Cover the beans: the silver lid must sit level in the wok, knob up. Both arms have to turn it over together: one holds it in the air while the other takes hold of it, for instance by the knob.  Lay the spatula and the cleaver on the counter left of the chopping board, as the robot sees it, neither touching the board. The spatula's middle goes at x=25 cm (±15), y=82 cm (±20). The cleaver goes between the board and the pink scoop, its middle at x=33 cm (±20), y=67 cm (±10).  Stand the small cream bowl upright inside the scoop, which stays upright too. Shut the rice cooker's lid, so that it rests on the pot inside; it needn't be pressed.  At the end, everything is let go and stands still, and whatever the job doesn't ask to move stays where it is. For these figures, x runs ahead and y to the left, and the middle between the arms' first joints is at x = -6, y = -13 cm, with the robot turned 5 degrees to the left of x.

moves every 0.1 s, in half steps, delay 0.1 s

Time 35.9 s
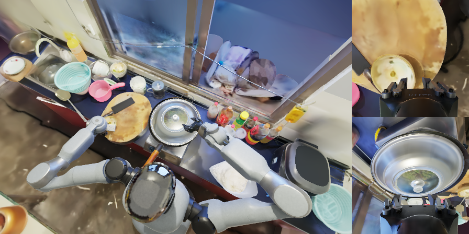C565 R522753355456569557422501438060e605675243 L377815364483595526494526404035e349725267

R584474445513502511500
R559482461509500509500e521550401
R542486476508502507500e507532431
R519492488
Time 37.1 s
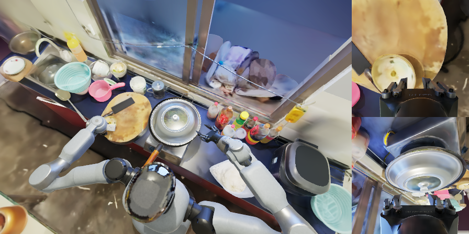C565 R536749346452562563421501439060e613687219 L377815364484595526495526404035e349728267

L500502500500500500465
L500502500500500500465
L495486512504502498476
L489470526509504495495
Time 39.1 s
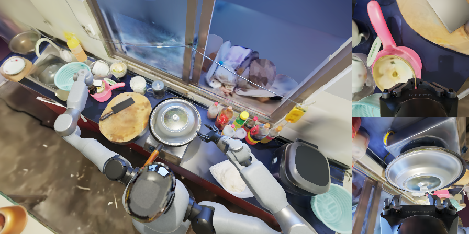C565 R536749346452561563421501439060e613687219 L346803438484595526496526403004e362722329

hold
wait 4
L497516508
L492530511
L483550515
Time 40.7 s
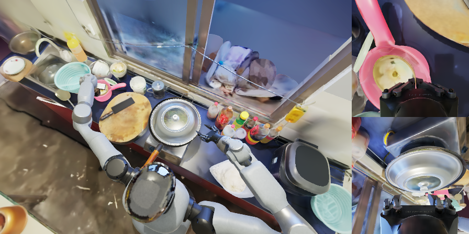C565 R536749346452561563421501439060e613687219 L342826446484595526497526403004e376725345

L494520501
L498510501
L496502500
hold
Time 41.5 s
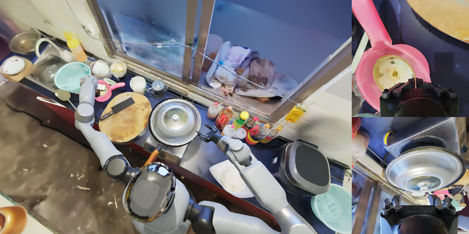C565 R536749346452561563421501439060e613687219 L341830447483595526497526403004e377726346

L499502498500500500507
hold
hold
hold
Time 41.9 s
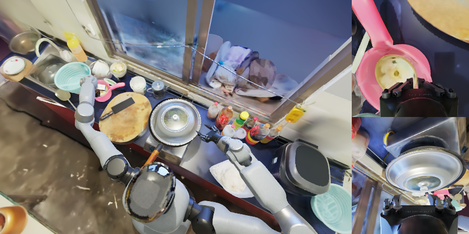C565 R536749346452561563421501439060e613687219 L341829447483595526497526403011e377726346

hold
L503472496
L504444495
L508422498502500499505
L512420496500500500505
L522408486501496493509
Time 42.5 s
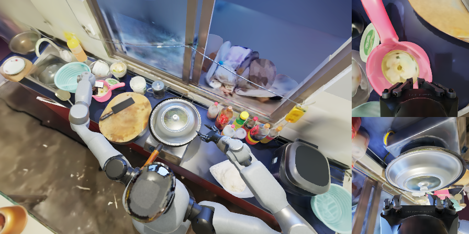C565 R536749346452561563421501439060e613687219 L341816445482595525497525403014e371721341

L531398477500492487507
L552442444499482471518
L576490416499474458515
L579524396494470454522
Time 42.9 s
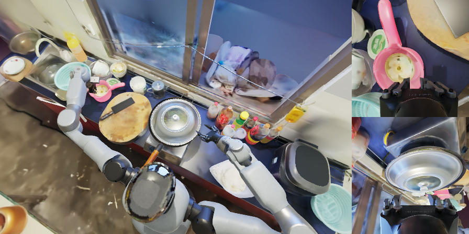C565 R536749346452561563421501439060e613687219 L349804434497597522515522404031e363721329

L582528402495470455514
L586526404497468454514
L581524400496466453508
L573518411496470457508
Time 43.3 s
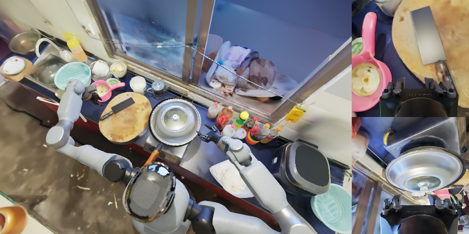C565 R536749346452561563421501439060e613687219 L364810413524595521545508411049e353729310

L566514423496474462505
L549510446497482472505
L532510461498488483500
L519502484500496491500
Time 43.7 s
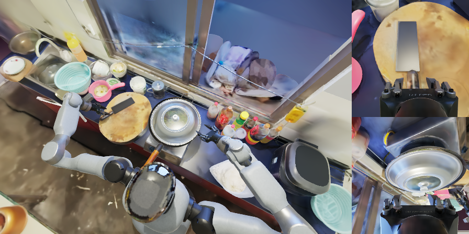C565 R536749346452561563421501439060e613687219 L372812402539589524558496419054e350735296

L508500494
hold
hold
hold
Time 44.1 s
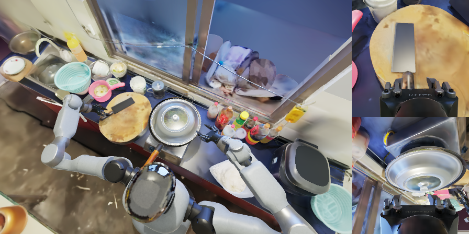C565 R536749346452561563421501439060e613687219 L374812400541588524559495419055e350736294

L498526510503498496500
L493556517507498492500
L487566514504498491500
L486558512505496493500
L491530509
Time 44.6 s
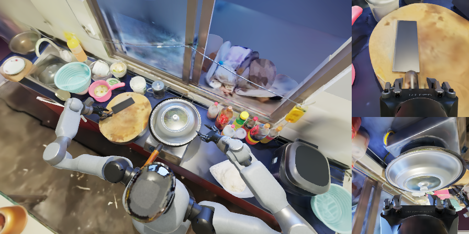C565 R536749346452561563421501439060e613687219 L374821403546584528559495419055e350737296

L493512499
hold
hold
hold
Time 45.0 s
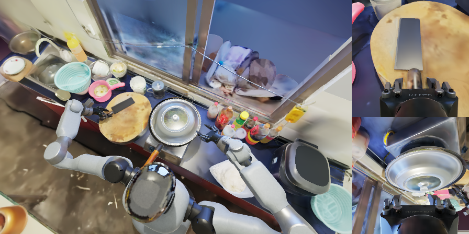C565 R536749346452561563421501439060e613687219 L373824404546583530560495420055e351738296

hold
L500500500500500500460
L500502500500500500460
L484490504504498498460
L469476505507498496466
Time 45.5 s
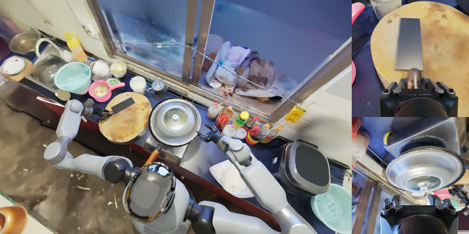C565 R536749346452561563421501439061e613687219 L372824404547583530559495420035e351739295

L442462501513482498466
L427458495513468500466
L428466474508452503490
L436468468505444506490
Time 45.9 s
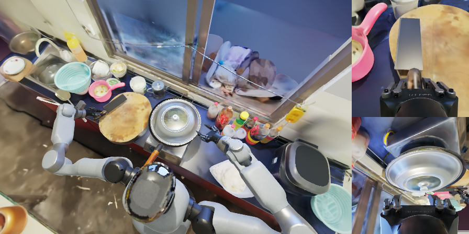C565 R536749346452561563421501439061e613687219 L357818402537581545576501435035e351743283

L444470461504444507490
L447472462504444507490
L449470463504442507490e496428426
L446472460503442510490e481346447
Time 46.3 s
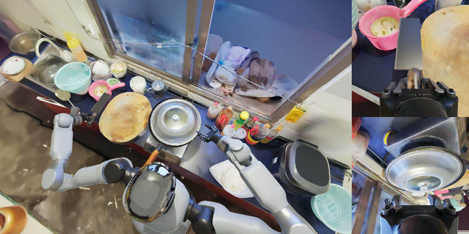C565 R536749346452561563421501439061e613687219 L344814394512581557596505473035e352742265

L435480452499438512490e487356462
L429486444497434511490e500404469
L445510463501438502490
L465532493506444495490
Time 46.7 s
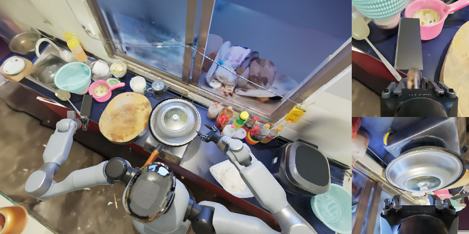C565 R536749346452561563421501439061e613687219 L331812387484581556599510514035e351725259

L501564529511466486490e494530532
L524578551515486481490e487502554
L518566540510494484490
L504548521505494488490
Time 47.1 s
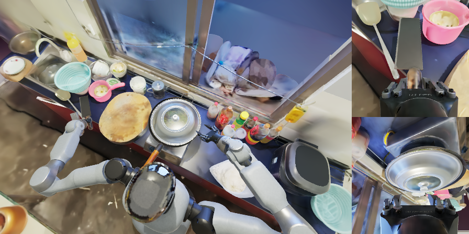C565 R536749346452561563421501439061e613687219 L332826392482579558594496535035e350730265

L499518516504496495490e495494521
L501504506e496486513
hold
L499496503
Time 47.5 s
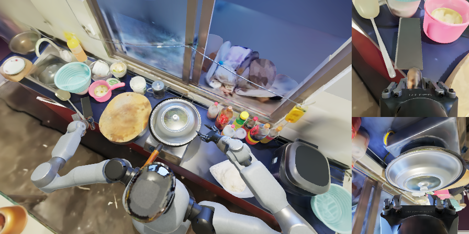C565 R536749346452561563421501439061e613687219 L332829394482579559593493537035e349730268

L500496504
L499496503
L499496503
L499498503
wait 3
L499516512498502496490
L497532524495502494490
L494548532492502493490
L491554536490500494490e495490586
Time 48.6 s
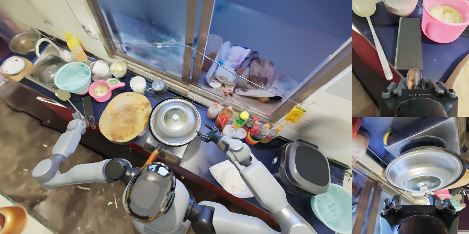C565 R536749346452561563421501439061e613687219 L332832398486580558593491535035e349730274

L491548527491500496490e497482578
L489536519493500499490
L488532504
L493526504
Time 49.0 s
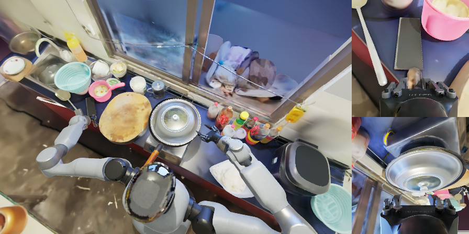C565 R536749346452561563421501439061e613687219 L332841404488583554593490535035e348729287

L498516501
L498508496e501492511
L499506494e499492507
L499506494
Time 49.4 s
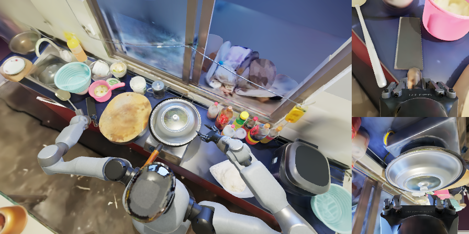C565 R536749346452561563421501439061e613687219 L331842405488583555593490536035e348729289

L499506494
L499506494
L499506494
L499506494
L501504497500500500514
L500502500500500500510
L499502498500500500508
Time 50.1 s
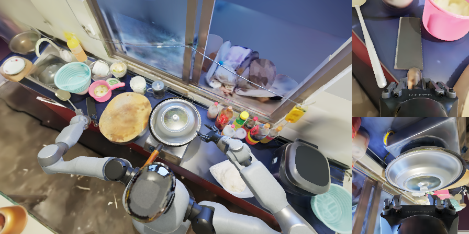C565 R536749346452561563421501439061e613687219 L331842405488583555593490536042e348728290

hold
hold
hold
L499470494507496501500
L499440489516492501500
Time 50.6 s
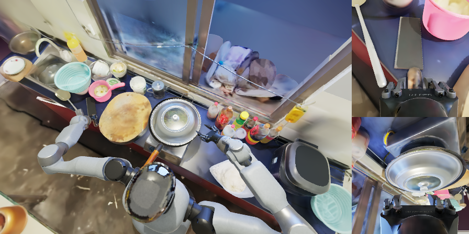C565 R536749346452561563421501439061e613687219 L331842405488582555593490536043e348728288

L509406482523504502500
L520388483526520507500
L515390481524526508500
L519398484522526507500e516502409
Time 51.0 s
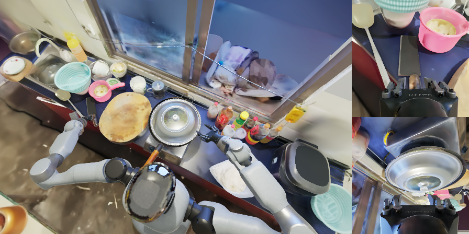C565 R536749346452561563421501439061e613687219 L332821400490571570596488526043e349727269

L510424488517518507500e515518429
L511446495513512503500
L512470501507508501500
L503486501
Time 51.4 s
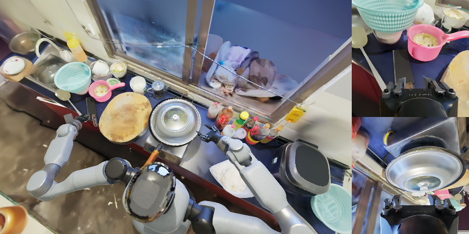C565 R536749346452561563421501439061e613687219 L333810397495565576598489516043e351727258

hold
hold
hold
hold
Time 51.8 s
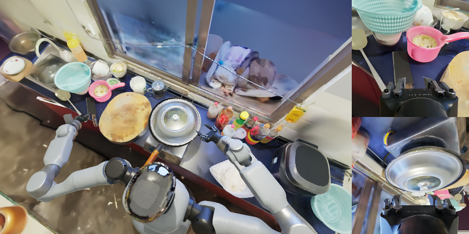C565 R536749346452561563421501439061e613687219 L333810397495564576598489515043e351726258

hold
hold
hold
hold
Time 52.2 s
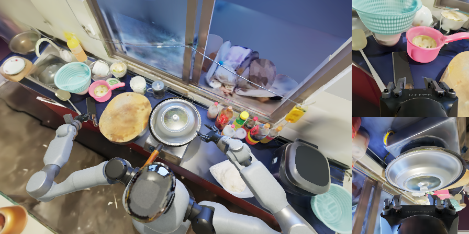C565 R536749346452561563421501439061e613687219 L333809398495564576598489515043e351726258

hold
hold
hold
hold
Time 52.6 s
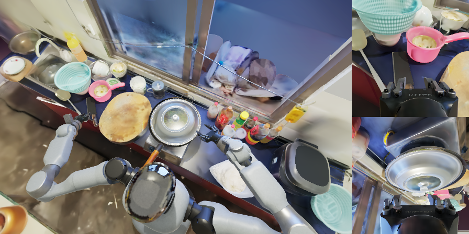C565 R536749346452561563421501439061e613687219 L333809398495564576598489515043e351726258

done
